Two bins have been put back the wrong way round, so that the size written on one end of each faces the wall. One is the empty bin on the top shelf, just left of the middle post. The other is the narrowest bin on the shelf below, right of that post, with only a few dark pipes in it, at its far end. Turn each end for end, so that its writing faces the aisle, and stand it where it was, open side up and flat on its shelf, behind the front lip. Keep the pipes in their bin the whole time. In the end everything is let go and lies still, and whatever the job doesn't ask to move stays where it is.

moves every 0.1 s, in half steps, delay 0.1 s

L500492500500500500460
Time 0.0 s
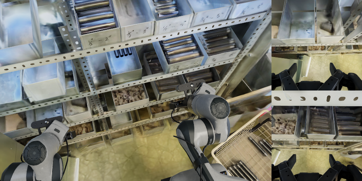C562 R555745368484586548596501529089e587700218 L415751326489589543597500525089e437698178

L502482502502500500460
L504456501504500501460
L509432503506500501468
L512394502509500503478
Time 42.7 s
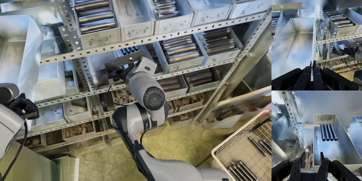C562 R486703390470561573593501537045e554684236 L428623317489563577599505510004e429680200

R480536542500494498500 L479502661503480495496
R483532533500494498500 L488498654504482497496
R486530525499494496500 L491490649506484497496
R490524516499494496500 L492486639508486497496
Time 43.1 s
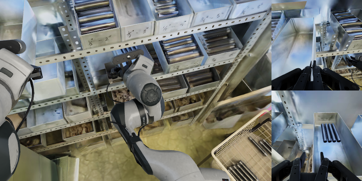C562 R484706395469560574593501538045e553681240 L424626341482564575598506518004e430675214

R493520509497494496500 L492484631507490495496
R497518507497494494460 L494482618507492495496
R497518505497494494460 L495482610508492497496
R497518505497496494460 L498480600508494497496
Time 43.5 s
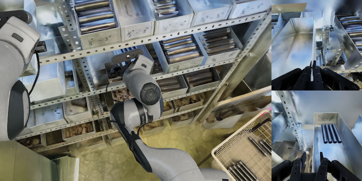C562 R483707396469560574593501538033e553680241 L421627360479564574597506522004e429672228

R496518503497496494467 L501480593508494497496
R496518501497494494476 L503484581508496497496
R496516501495494497485 L506488574508496497496
R494516499495494497494 L508502549508496497496
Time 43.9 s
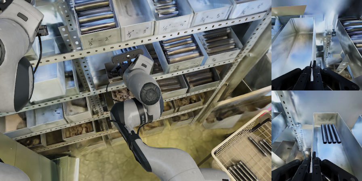C562 R484707396469560574593501538004e553680242 L419628373478564573597506524004e427671239

R494516499495494497500 L513514528508498497496
R494516499495494497500 L515522506508498497496
R494516499495494497500 L517530491508498497496
R494506499495494497496 L515532481506498497496
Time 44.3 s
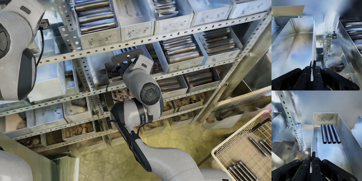C562 R484707396469560574593501538004e553680242 L419630379478563574597505525004e426671242

R494496499495494497496 L514534473506498497496
R494488499495496497496 L512526474506498497496
R494480499495496497496 L510518474505498495496
R494482499495496497496 L510510476505498495496
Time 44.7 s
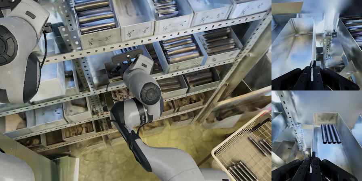C562 R484707396469560574592501538004e553680242 L419634378477563574597506525004e427671239

R494480499497496496496 L511506478505498495496
R496480501497496496496 L511504480505498495496
R496480501 L511504482505498495496
R496480501 L511504482505498495496
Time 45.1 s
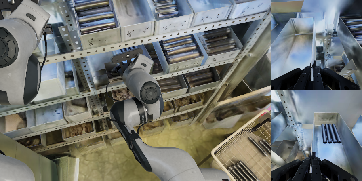C562 R483707396469561573592501538004e552680242 L419634378477563574597506525004e427671238

R496480501 L511506482505498495496
R496480501 L511504482505498495496
R496480501 L511504482505498495496
R498480502 L511504482505498495496
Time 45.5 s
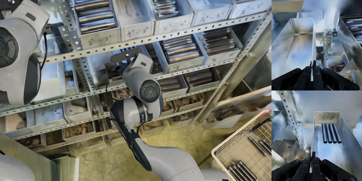C562 R483707396469563572592501539004e552680242 L419634378477563574597506525004e427671238

R500482502 L511504482505498495496
R501478504506500499496 L511504482505500495496
R503474504508500499496 L509506482
R503458504512500496496 L506512487
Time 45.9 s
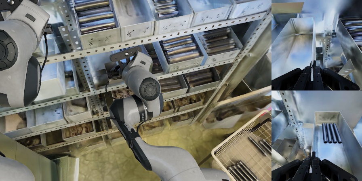C562 R483706395469563571592500540004e552680243 L420632376478562575597504525004e427671236

R503444506517500495496 L503516493
R505440505517502495496 L502518500
R507442505517502495496 L502518502
R509452505515504496496 L502518502
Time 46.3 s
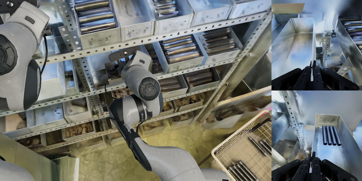C562 R482703395469562572591498541004e552680243 L420632375478562576597504525004e428671235

R509456505515504496496 L502516502
R509456507516504497496 L502514500
R509456507516504497496 L502510500
R509456507516504497496 L502508498
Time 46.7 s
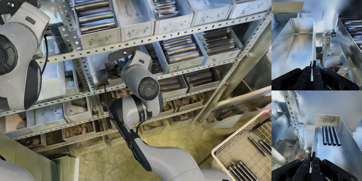C562 R482703395469562572591497541004e552680242 L420633376478562575597504525004e428671234

R509456507516504497496 L502508498
R509456507516504497496 L502508498
R509456507516504497496 L502508500
R509456507516504499496 L502510500
R505460507514504500496 L502510500
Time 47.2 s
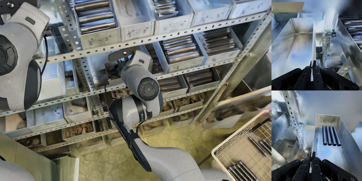C562 R483701395471562573591495541004e552680242 L420633375478562575597504525004e428671234

R503468506511502502496 L502510500
R499478506509502503496 L502508500
R497484509507502503496 L502508500
R497486509507502503496 L502506500
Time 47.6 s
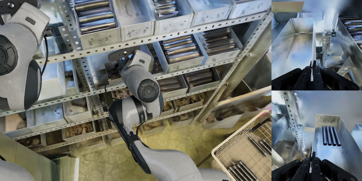C562 R483699395471560574591494540004e551681241 L420634376478562575597503525004e428671234

R497484509507502503496 L502506498
R499484508507502503496 L502506498
R499484508507502503496 L502506498
R499484508507502503496 L502506500
R499484508507502503496 L502504500
R499484508507502503496 L502504500
R499484508507502503496 L502504500
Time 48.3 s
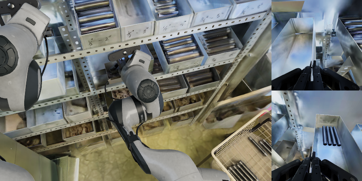C562 R483699395471560575591493540004e551681241 L421634375478562575597503525004e428671234

R499488506 L502504500
R499490504 L502504500
R498490502 L502504500
R498490502
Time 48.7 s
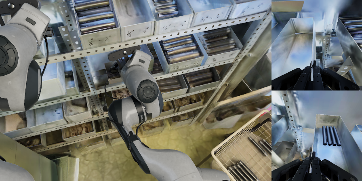C562 R483699396472559576592493540004e551681241 L421634375478562575597503525004e428671234

R498490502
R498490502
R498490502
R498490502
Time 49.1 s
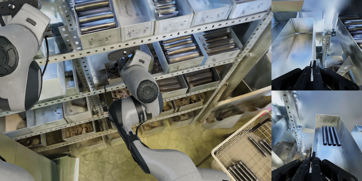C562 R483699396472559576592493539004e551681241 L421634375478562575597503525004e428671233

R498490500
R500492500
R500492500
R500492500
R500492498
R500492498
R500492498
R500492498
R500492498
R503492491 L500502500500500500540
